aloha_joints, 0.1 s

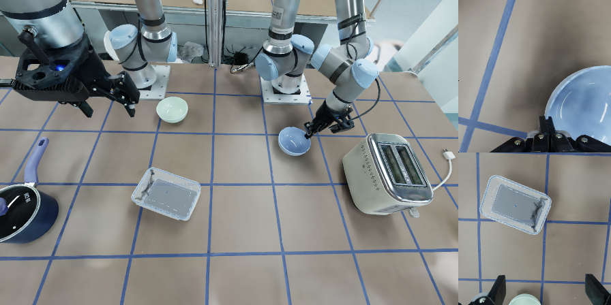R joints 92 -87 84 -89 -90 0, 517 -219 357, 0 0 -100, 5 -100 0, 88. L joints -57 -83 -144 -44 81 14, 354 398 60, 6 -14 -99, 35 -93 16, 2. Camera 812 19 706, -50 6 -87, 2 100 6
[-0.988, -1.454, -2.505, -0.770, 1.407, 0.250, 0.03, 1.606, -1.514, 1.469, -1.546, -1.575, -0.007, 1.00]

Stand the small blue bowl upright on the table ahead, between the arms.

[-1.010, -1.390, -2.470, -0.868, 1.407, 0.228, 0.00, 1.606, -1.514, 1.469, -1.546, -1.575, -0.007, 1.00]
